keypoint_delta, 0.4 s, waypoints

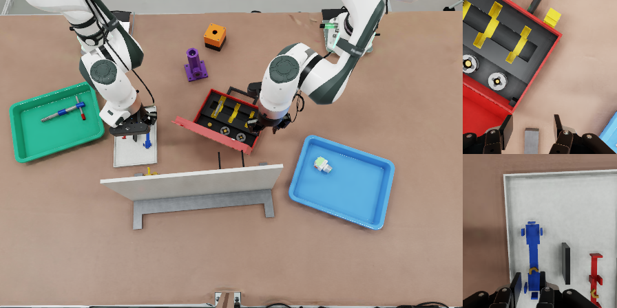R -339 996 461, 1 100 0, -100 1 -10, 27. L 105 922 405, -1 100 -1, 99 1 14, 54. Camera 1043, -1 94 33, 100 1 0

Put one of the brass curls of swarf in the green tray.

R500498502502501500493500499 L373544541494499469510502536
